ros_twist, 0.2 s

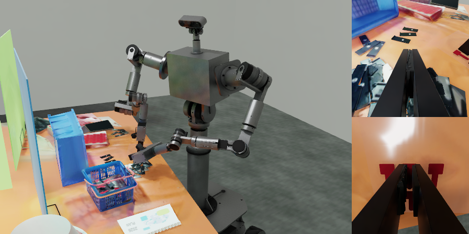R 344 -152 15, 9 -8 -99, -72 -70 -1, 7. L 484 -50 55, 11 -89 -45, -99 -14 3, 0. Base. Camera 1477 1185 840, -68 -64 -34, -69 73 0

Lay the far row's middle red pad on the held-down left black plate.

right_twist: {linear: {x: -0.006, y: -0.014, z: 0.017}, angular: {x: -0.04, y: 0.02, z: 0.00}}
right_gripper: {position: 0.002}
left_twist: {linear: {x: 0.000, y: 0.000, z: 0.000}, angular: {x: 0.00, y: 0.00, z: 0.00}}
left_gripper: {position: 0.000}
cmd_vel: {linear: {x: 0.000, y: 0.000}, angular: {z: 0.00}}
